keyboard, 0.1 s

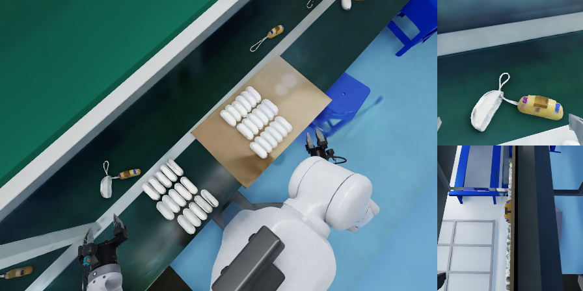R 450 925 270, -17 1 99, 0 100 -1, 82. L -377 700 -109, -44 54 72, 86 1 52, 83. Camera 927, 0 98 22, 100 0 0

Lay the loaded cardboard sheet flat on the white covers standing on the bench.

R> a2 w7 x41
